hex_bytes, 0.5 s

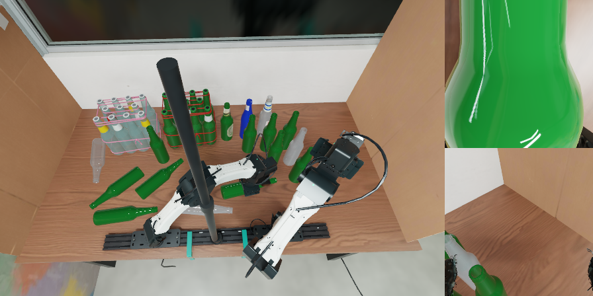R 371 603 384, 61 38 70, 75 0 -66, 91. L 104 968 415, -6 99 10, 25 11 -96, 65. Camera 1008, -1 84 55, 100 1 0

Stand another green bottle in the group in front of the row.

8008008008008008000488A57C95E78099DF7ADBDD
